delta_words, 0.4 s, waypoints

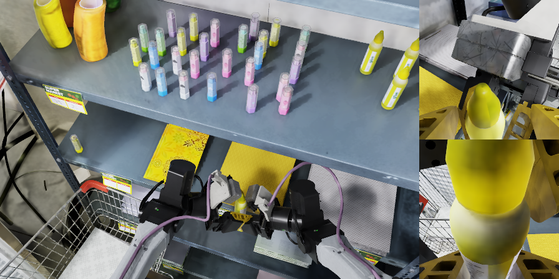R 76 956 445, -88 36 31, 33 1 94, 28. L 75 902 439, 93 34 15, 17 -4 -98, 60. Camera 1124, 0 82 57, 100 0 0

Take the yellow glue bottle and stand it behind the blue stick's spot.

R down 1 tipaway 0 close 11 L left 2 down 6 away 7 tipaway 1 ccw 1 tipleft 1 close 41
